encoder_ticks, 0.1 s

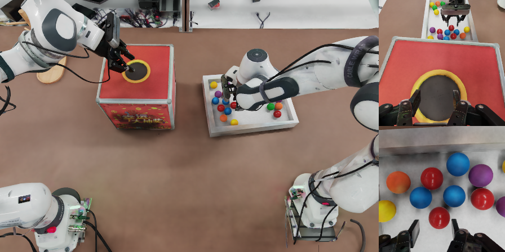R joints 35 14 -4 -138 2 152 -60, 422 -269 64, -1 -1 -100, 100 0 -1, 51. L joints 7 -3 -33 -122 -43 128 89, 487 182 328, 1 -57 -82, -100 -1 0, 52. Camera -73 23 1027, 38 -5 -92, -9 -100 2
2450,2203,1999,477,2066,3772,1370,51,2130,2010,1673,656,1564,3508,3059,52

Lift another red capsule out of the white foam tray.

2445,2228,2005,482,2078,3802,1359,50,2131,2009,1674,654,1563,3505,3060,52
